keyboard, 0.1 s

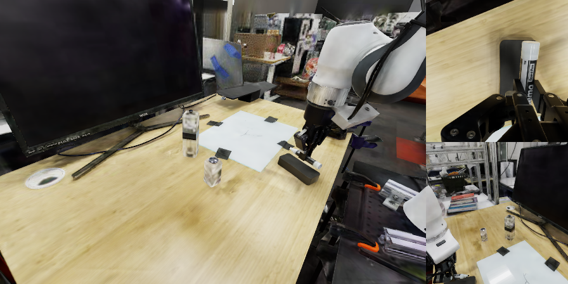R 296 344 518, -1 100 0, -86 0 -51, 16. Camera 416, 3 52 85, 100 -5 0

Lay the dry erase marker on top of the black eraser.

> d1 f3 w1 x16
